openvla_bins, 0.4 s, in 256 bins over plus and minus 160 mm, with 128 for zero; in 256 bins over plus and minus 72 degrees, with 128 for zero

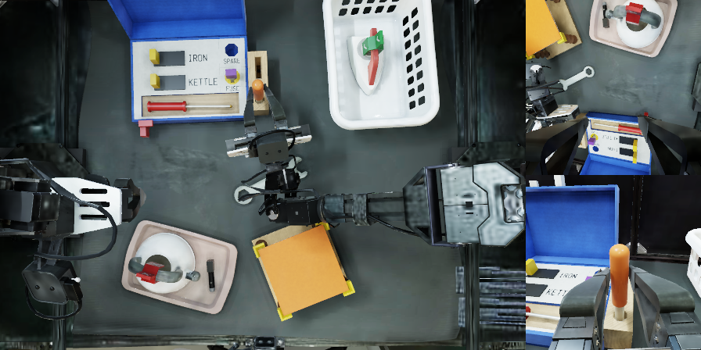R -7 -150 732, -19 -98 8, 98 -19 0, 20. L -204 32 577, 27 5 96, -96 1 27, 54. Camera 857, -1 -4 -100

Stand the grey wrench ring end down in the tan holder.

128 128 128 128 128 128 177 128 128 128 128 128 128 162
